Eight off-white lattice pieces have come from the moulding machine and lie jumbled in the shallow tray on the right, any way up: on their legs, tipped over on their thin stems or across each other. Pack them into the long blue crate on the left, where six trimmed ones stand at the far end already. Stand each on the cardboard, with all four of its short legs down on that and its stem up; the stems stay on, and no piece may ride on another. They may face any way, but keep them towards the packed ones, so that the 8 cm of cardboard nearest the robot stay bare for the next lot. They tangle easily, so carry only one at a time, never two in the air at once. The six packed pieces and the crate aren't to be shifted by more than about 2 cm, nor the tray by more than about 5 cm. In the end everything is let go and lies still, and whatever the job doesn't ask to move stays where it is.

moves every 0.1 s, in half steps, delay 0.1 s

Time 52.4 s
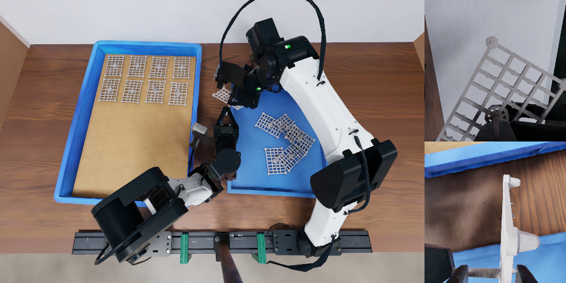C571 R510648335454588510528504596023 L506651329502502600504400502003

R539448494507522503500 L419494504470518524497
R547440489509534504500 L408476504461524525497
R556444484509546504500 L406466501457532525497
R561458480506556501500 L417462500455538526497
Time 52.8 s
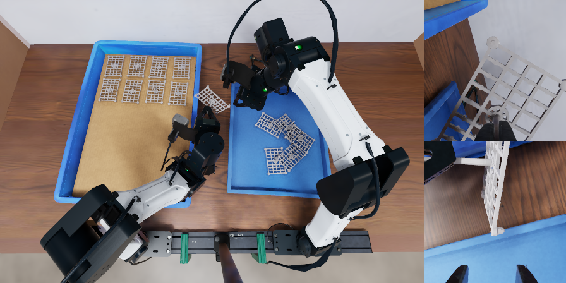C571 R516643332456588516539503592023 L487653331504529596525407527003

R564476481502562499500 L427460504456542528497
R566484482499564498500 L435448510459546528497
R566482482500566500500 L435444510458548531497
R568480483503568501500 L434446511459548533497
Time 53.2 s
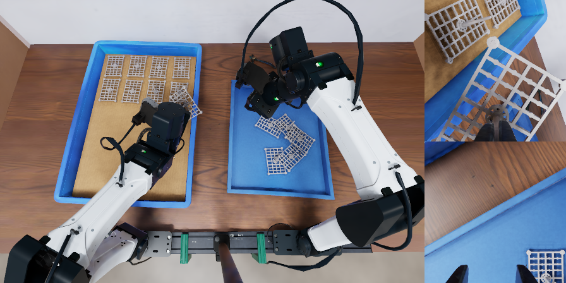C571 R525642328464589526564503577023 L468651331507562578546429553003

R568478483503568501500 L430448513460550535497
R568478483502568499500 L425460517458550538497
R569480485503568498500 L419468518457548541497
R570484484503570498500 L414466521459548543497
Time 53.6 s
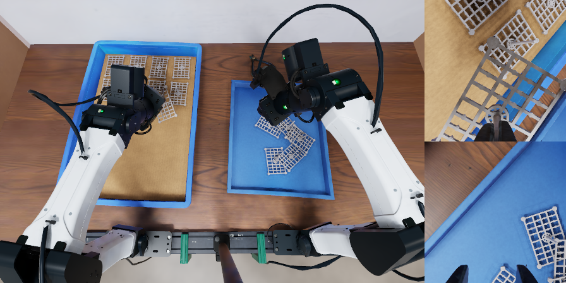C571 R534641324474590535584503554023 L452645331506585553567457560003

R572484483504570500500 L409468520460546545497
R573482484504570500500 L402470522460544545497
R572482483504570500500 L400484521468538539497
R573484480503570498500 L394496522476532537497
